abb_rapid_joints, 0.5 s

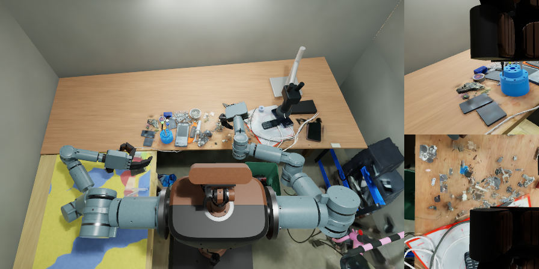R joints 152 -101 3 59 -8 -70 -111, 544 -116 120, -26 -22 -94, -91 38 16, 79, tips -75 -63 115, -95 -154 119, -72 -168 115, -14 -82 62, 5 -92 53. L joints -93 -52 -126 80 -103 -130 -16, 366 424 128, 94 4 -35, 3 -100 -1, 147, tips -81 47 121, -118 210 87, -92 222 82, -12 82 61, 8 92 53. Camera -181 35 1255, 50 1 -87, 0 -100 -2
T_ROB_R: MoveAbsJ [152.5,-100.9,2.6,59.0,-8.2,-69.9,-110.8], vmax, fine, tool0;
T_ROB_R: g_MoveTo 78.9;
T_ROB_R: Set_thumb [-74.6,-63.3,115.3];
T_ROB_R: Set_index [-95.2,-154.1,118.5];
T_ROB_R: Set_middle [-72.3,-167.7,114.9];
T_ROB_R: Set_ring [-14.2,-81.8,61.7];
T_ROB_R: Set_little [5.4,-92.0,53.1];
T_ROB_L: MoveAbsJ [-92.9,-51.6,-126.2,80.0,-103.3,-129.9,-15.8], vmax, fine, tool0;
T_ROB_L: g_MoveTo 146.7;
T_ROB_L: Set_thumb [-80.7,47.1,120.7];
T_ROB_L: Set_index [-118.1,210.3,86.7];
T_ROB_L: Set_middle [-92.3,222.3,82.1];
T_ROB_L: Set_ring [-12.0,82.1,61.0];
T_ROB_L: Set_little [8.3,91.7,52.8];

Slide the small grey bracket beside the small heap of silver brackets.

T_ROB_R: MoveAbsJ [157.4,-98.7,10.3,52.2,-3.5,-55.5,-121.2], vmax, fine, tool0;
T_ROB_R: g_MoveTo 62.1;
T_ROB_R: Set_thumb [-73.8,-68.1,112.2];
T_ROB_R: Set_index [-87.5,-139.5,118.9];
T_ROB_R: Set_middle [-65.1,-153.0,116.1];
T_ROB_R: Set_ring [-14.2,-81.7,61.6];
T_ROB_R: Set_little [5.4,-91.9,52.8];
